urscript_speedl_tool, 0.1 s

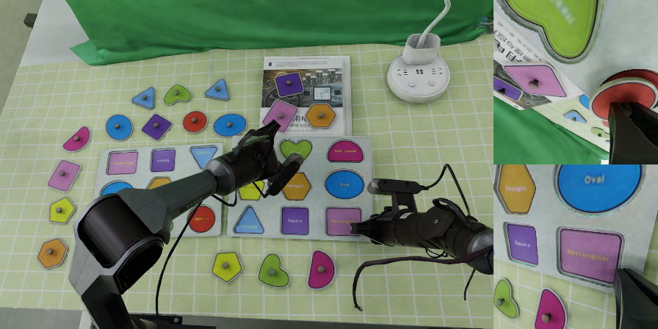R 144 813 218, -38 88 27, 92 39 5, 1. L -86 770 393, -15 83 53, -71 28 -64, 12. Camera 837, -11 90 41, 99 12 0

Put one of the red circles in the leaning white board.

speedl(in_tool([-0.003, -0.001, -0.001, 0.00, 0.00, 0.00]), a=5) # right
rq_move(250) # right
speedl(in_tool([0.001, 0.010, 0.002, 0.00, 0.00, 0.00]), a=5) # left
rq_move(235) # left
